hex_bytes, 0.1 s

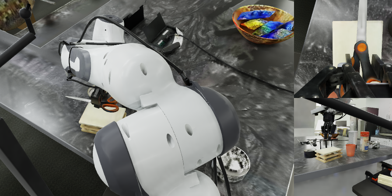R -173 720 638, -22 97 -4, 23 9 97, 37. Camera 856, 0 74 67, 100 -1 0

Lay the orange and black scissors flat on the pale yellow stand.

8177F180C800800800FF7
